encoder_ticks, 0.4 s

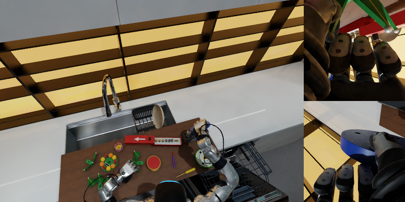R joints -70 -66 38 -9 -51 6 65, 390 -219 227, 27 -43 -86, -95 -28 -16, 23, tips 14 -91 142, 10 -125 143, 12 -90 92, 28 -90 92, 44 -95 87. L joints 6 24 42 -13 28 -78 -45, 215 170 61, 37 -25 -89, 56 -70 44, 4, tips -4 104 130, -7 119 129, 0 97 84, 14 99 85, 28 102 82. Camera -56 61 1038, 63 1 -78, 1 -100 -1
1247,1294,2475,1943,1468,2115,2788,23,14,-91,142,10,-125,143,12,-90,92,28,-90,92,44,-95,87,2121,2325,2528,1904,2366,1159,1533,4,-4,104,130,-7,119,129,0,97,84,14,99,85,28,102,82

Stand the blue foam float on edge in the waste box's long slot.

1186,1420,2615,2105,1316,2118,2875,0,14,-91,142,10,-125,143,12,-90,92,28,-90,92,44,-95,87,2121,2325,2528,1904,2366,1159,1533,0,-4,104,130,-7,119,129,0,97,84,14,99,85,28,102,82
